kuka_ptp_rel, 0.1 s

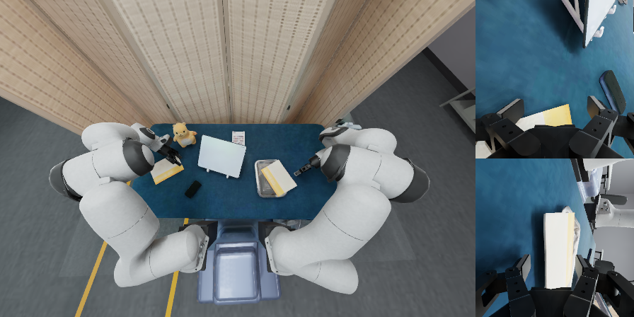R joints -19 44 -15 -106 31 84 52, 377 -378 53, -44 78 -45, -22 39 89, 60. L joints 18 41 10 -103 -28 102 60, 462 394 32, -35 -60 -72, -74 -29 61, 85. Camera 140 -15 884, 38 2 -93, 2 -100 -1

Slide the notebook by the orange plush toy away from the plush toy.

R: GRIP(60.0)
L: PTP_REL {A1 -0.03, A2 -0.11, A3 0.31, A4 -0.15, A5 0.64, A6 0.18, A7 -0.39}
L: GRIP(85.0)
